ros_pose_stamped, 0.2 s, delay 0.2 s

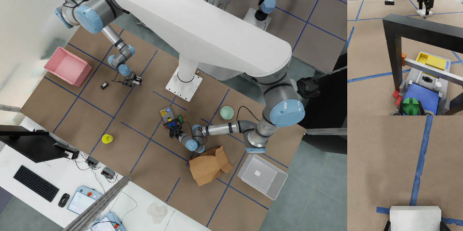R 187 -405 14, -10 -1 -100, 16 -99 0, 78. L 413 114 69, -14 -65 -75, -98 20 0, 26. Camera 445 151 1362, -10 -6 -99, -50 87 0
right_pose: {position: {x: 0.1869, y: -0.4051, z: 0.0143}, orientation: {x: 0.996, y: 0.080, z: -0.050, w: 0.003}}
right_gripper: {position: 0.0780}
left_pose: {position: {x: 0.4133, y: 0.1135, z: 0.0691}, orientation: {x: 0.590, y: -0.725, z: 0.223, w: 0.277}}
left_gripper: {position: 0.0259}

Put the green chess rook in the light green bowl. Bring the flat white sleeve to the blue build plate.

right_pose: {position: {x: 0.2067, y: -0.3833, z: 0.0797}, orientation: {x: 0.998, y: 0.034, z: -0.050, w: 0.000}}
right_gripper: {position: 0.0663}
left_pose: {position: {x: 0.4113, y: 0.1514, z: 0.1404}, orientation: {x: 0.576, y: -0.738, z: 0.218, w: 0.277}}
left_gripper: {position: 0.0122}
